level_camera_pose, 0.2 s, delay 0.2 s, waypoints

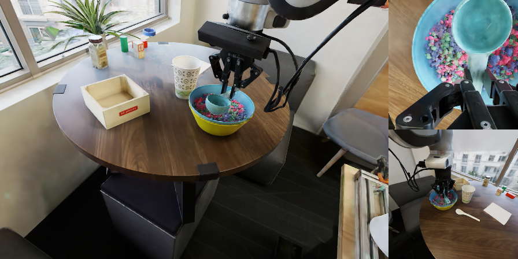R 120 297 486, 0 100 1, -86 0 52, 21. Camera 393, 7 67 74, 99 -10 0
R530574371500600501414500552021

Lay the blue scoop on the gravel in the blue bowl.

R529577372501600500414501551039
